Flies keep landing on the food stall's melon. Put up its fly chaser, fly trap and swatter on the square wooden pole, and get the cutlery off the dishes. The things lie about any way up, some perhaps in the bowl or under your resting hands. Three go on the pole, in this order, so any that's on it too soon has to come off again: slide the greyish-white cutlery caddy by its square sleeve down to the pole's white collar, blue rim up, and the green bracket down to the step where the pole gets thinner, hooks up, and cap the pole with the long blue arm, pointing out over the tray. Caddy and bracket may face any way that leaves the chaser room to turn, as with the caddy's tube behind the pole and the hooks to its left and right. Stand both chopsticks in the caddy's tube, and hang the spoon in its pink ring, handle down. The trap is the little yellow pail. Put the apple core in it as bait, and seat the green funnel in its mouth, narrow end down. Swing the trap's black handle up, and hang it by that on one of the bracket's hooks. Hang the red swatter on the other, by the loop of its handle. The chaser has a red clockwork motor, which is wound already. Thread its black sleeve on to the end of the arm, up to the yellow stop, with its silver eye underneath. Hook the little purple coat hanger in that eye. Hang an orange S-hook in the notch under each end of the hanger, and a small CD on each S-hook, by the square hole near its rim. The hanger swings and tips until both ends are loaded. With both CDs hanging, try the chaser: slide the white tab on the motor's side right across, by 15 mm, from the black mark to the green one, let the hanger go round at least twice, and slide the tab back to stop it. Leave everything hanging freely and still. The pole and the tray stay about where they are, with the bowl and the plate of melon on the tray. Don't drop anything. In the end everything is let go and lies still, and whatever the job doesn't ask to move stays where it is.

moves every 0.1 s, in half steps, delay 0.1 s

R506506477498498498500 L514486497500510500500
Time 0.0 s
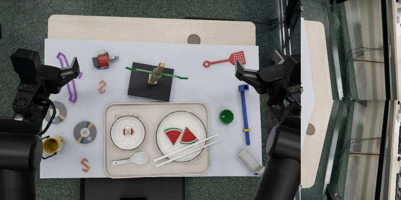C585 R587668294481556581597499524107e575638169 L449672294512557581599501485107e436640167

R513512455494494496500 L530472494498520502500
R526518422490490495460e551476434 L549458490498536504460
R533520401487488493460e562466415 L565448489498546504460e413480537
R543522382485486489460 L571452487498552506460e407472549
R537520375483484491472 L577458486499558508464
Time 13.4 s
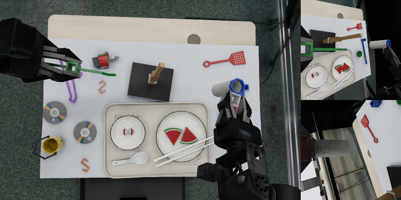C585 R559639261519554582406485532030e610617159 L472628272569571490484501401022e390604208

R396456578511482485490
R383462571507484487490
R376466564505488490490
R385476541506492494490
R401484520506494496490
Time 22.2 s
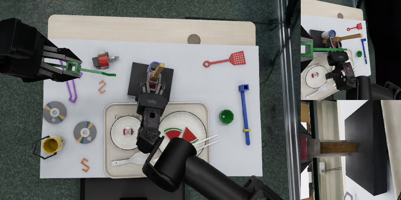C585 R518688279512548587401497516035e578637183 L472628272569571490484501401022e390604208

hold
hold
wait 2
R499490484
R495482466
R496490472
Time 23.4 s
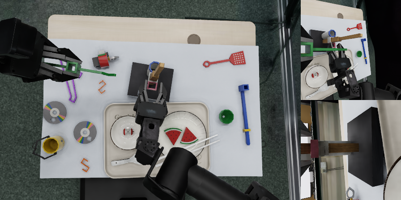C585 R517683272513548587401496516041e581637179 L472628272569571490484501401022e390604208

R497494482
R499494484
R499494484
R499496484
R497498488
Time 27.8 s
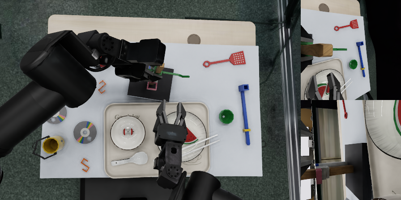C585 R531681257512548587401497516041e596630169 L520663277569572489484500401022e424621222

L500516498
L502516498
L502516498
L502512498
L500506498
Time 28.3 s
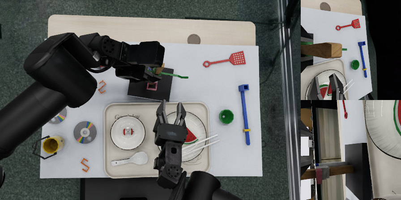C585 R531681257512548587401497516041e596630169 L520666277569572489484500401022e424622221

hold
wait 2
L500502500498500500514
L500502500498500500513
L502500500500500500511
hold
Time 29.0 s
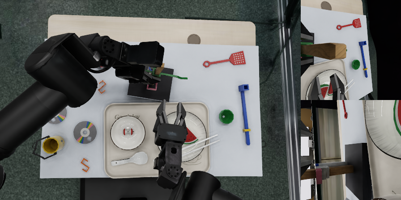C585 R531681257512548587401497516041e596630169 L519667277569572489484499401032e425622221

hold
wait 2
L488484503
L472470504
L453450512
L443438514
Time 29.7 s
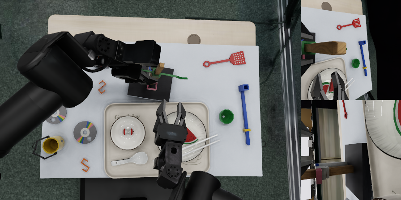C585 R531681257512548587401497516041e596630169 L516663277569572488484499401034e422621221

L463458515
L487486509
hold
hold
R519510490497500490500
R541520483493498483500
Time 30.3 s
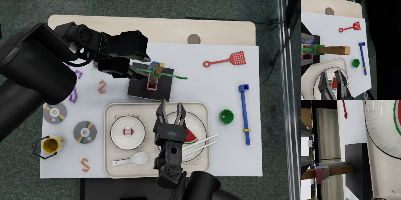C585 R532681257513548587401498516041e597630169 L510657278569572489484500401034e417618221

R568530471486492471506
R585534461481488463506
R597528456479482458500
R597520454474476454500
R589510457472470454500
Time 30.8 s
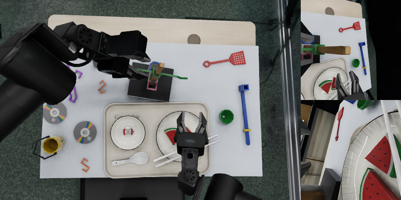C585 R551689248520557580405530502046e609621170 L510657278569572489484499401034e417618221

R579500464473466458500
R564496471471460462500
R550492478471458464500
R531490486472454470500
R517494491470452474500
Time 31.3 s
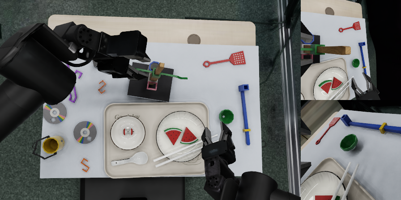C585 R569690238516571568428556459046e622607177 L510657278569572489484499401034e417618221

R500496494470452476500
R484498497470450480500
R465504495471450488500
R455508491471452490500
R442514482471452494500
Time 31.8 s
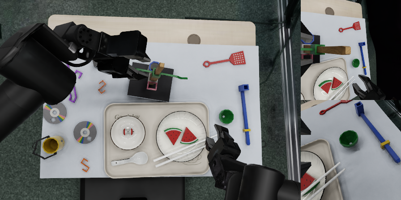C585 R566692234503588547467546418046e623603188 L510657278569572489484499401034e417618221

R432516481472450498500
R425518468470450502500
R417516462470450504500
R412514451471452508500
R410512445471454512500
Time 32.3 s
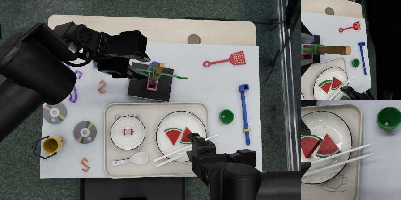C585 R546697223486598516507517402046e616602207 L510657278569572489484499401034e417618221

R426508446477464512500
R438502455483472509500
R455500465486480507500e471494538
R468498478490486507500e478492530
R488500495496494502500
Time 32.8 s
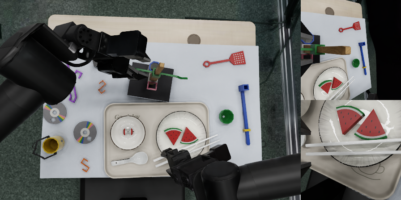C585 R529698210476597493532501405046e607602219 L510657278569572489484499401034e417618221

hold
hold
hold
R494530498
R486558495
R489550491
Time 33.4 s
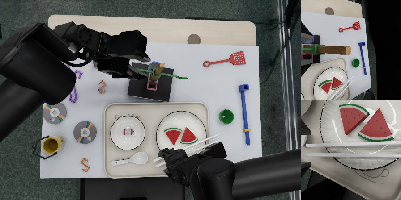C585 R526702210475596491534500406046e605603221 L510657278569572489484499401034e417618221

R493534492
R492532497
R494522496
R498512496
R498504498502498500460
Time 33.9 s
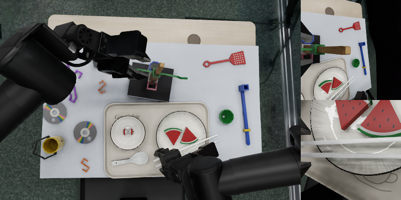C585 R524710209475596490534499406046e601607221 L510657278569572489484499401034e417618221

R500502498502498500460e494498506
R500500498500500500467
R500500502500500500486
R498500502502500502489
R498500502502500502489
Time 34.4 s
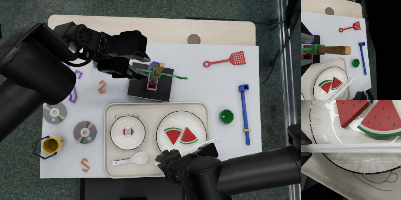C585 R524710208475596490534500406012e600607221 L510657278569572489484499401034e417618221

R500500500500500500489
R500488500
R500474500
R500448502
R500430502
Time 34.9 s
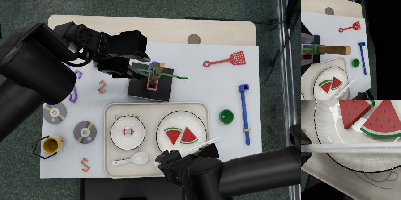C585 R524707208475596490534500406012e601606221 L510657278569572489484499401034e417618221

R496454504
R496484504
hold
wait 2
R504482520 L486484501
R503466538500500502490 L470468504
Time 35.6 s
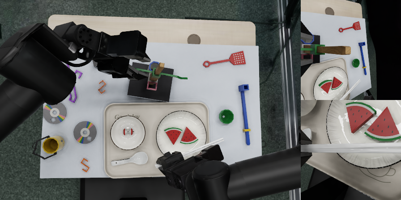C585 R524699209475596490534499406012e604602222 L510656278569572488484499401034e417618221

R505444568501502510490 L455452511
R512428579501504514490 L449444512
R525418594503506518490 L459454511
R527412594500508524490 L471466508
R535414596500510528490 L486482503
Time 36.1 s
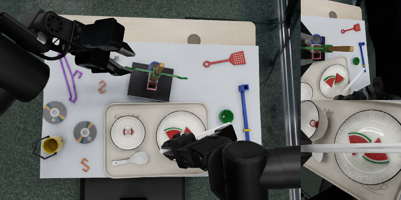C585 R527682225463592488532501405012e615587219 L499646280569572488484499401034e410614220

R535416594500512530490 L496492504
R537422589500514532490
R533422588501514536490
R530426584499514540490
R527428584497514542490
